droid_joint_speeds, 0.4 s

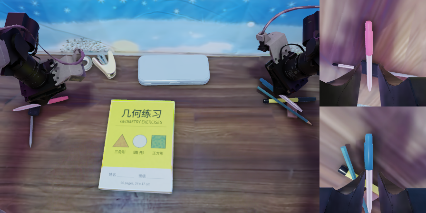R joints -3 122 89 -43 -14 -44, 436 -313 24, 26 23 -94, 68 -73 1, 19. L joints 2 111 79 -53 9 69, 363 330 43, 9 -15 -99, -92 -39 -2, 25. Camera 38 -1 725, 42 2 -91, 6 -100 0

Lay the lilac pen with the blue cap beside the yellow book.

[0.00, 0.00, 0.00, 0.00, 0.00, 0.00, 0.81, 0.00, 0.00, 0.00, 0.00, 0.00, 0.00, 0.72]
